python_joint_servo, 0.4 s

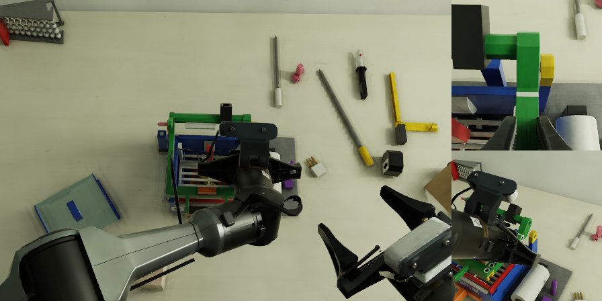R joints 47 23 -24 -28 28 29, 181 -191 271, 81 49 -32, 52 -85 0, 99. L joints -66 120 -85 54 51 -95, 334 -61 118, 72 1 -69, 0 -100 -1, 15. Camera 3 2 849, 42 -3 -91, 0 -100 4
right.servo_j([0.816, 0.402, -0.414, -0.496, 0.483, 0.506])
right.gripper.move(0.099)
left.servo_j([-1.148, 2.091, -1.481, 0.940, 0.883, -1.653])
left.gripper.move(0.015)

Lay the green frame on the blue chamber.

left.servo_j([-1.149, 2.110, -1.460, 0.960, 0.851, -1.694])
left.gripper.move(0.000)
